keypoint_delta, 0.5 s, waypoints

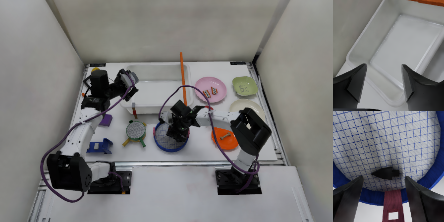R 63 925 421, -40 91 8, 22 2 97, 68. L -154 683 561, 66 31 68, 55 41 -72, 57. Camera 959, 0 85 52, 100 0 0

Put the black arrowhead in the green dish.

R500516501497500499500497507 L500500500498498503503502497
